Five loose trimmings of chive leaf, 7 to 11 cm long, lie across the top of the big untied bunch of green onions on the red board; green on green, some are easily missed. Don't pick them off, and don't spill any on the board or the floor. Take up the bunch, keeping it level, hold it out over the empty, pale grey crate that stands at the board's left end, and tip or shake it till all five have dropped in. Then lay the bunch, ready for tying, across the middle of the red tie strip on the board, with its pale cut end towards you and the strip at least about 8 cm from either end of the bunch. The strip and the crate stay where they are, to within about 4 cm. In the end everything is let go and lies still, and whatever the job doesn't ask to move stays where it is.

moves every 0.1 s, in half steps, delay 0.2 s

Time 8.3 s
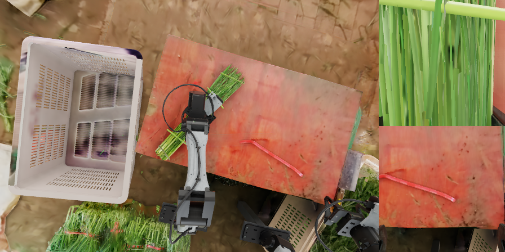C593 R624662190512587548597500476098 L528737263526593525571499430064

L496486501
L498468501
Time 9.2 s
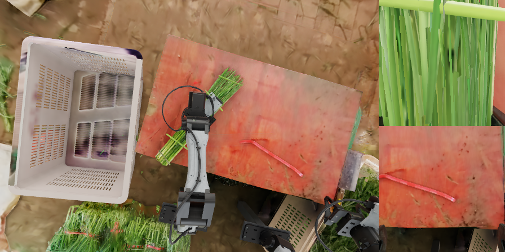C593 R624662190512587548597500476098 L527735259524596517573494432064

L508418533522504496490
L510420533522504496490
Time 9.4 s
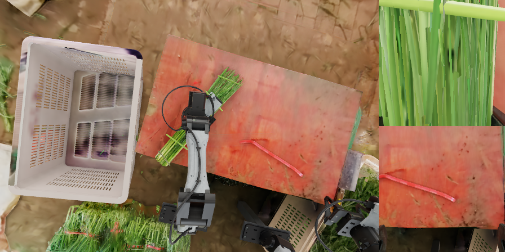C593 R624662190512587548597500476098 L527734259523596516573494432064

L510420533524504495490
L510420533523504493490
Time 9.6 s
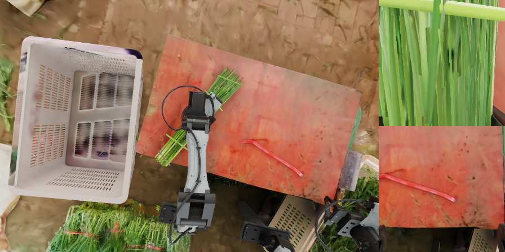C593 R624662190512587548597500476098 L526734259523596516573494432064

L508426529521504494490
L509438522517504495490
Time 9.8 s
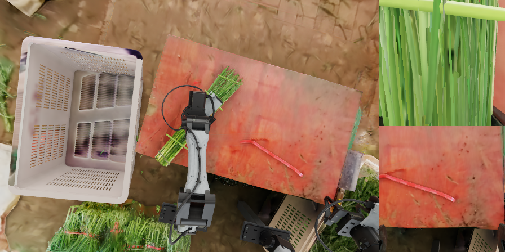C593 R624662190512587548597500476098 L526733260523596517573495432064

L510460512511504495490
L507486502503504497490
